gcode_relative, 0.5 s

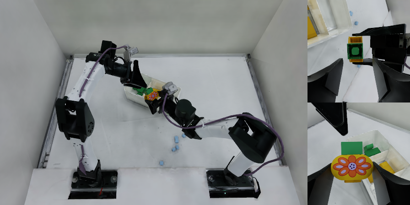R 327 42 192, 73 68 0, 68 -73 -4, 63. L 361 92 238, 7 -86 -50, -44 -48 76, 54. Camera -173 42 969, 52 -1 -86, -1 -100 0

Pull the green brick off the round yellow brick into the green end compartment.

T1 G91 G1 X0.0 Y0.0 Z0.0 A0.0 B0.0 C0.0 S22.2
T2 G91 G1 X-5.4 Y-20.5 Z-17.9 A0.5 B-0.2 C0.1 S54.6
